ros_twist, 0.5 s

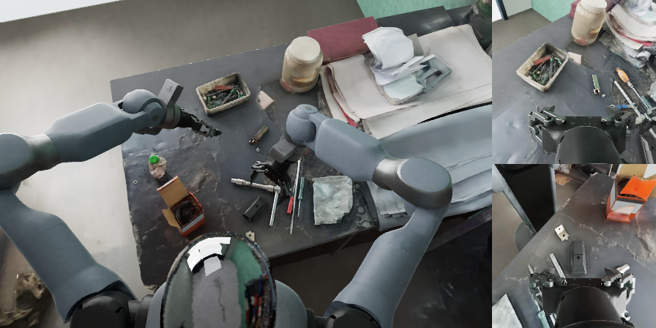R 408 -60 55, -40 29 -87, 60 80 -1, 103. L 594 125 136, 34 -47 -82, -55 -80 23, 103. Camera -20 -28 1235, 41 2 -91, 8 -100 1

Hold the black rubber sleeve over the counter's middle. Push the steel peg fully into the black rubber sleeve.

right_twist: {linear: {x: 0.000, y: 0.000, z: 0.000}, angular: {x: 0.00, y: 0.00, z: 0.00}}
right_gripper: {position: 0.103}
left_twist: {linear: {x: 0.012, y: -0.156, z: -0.103}, angular: {x: 0.38, y: 0.10, z: -0.05}}
left_gripper: {position: 0.103}
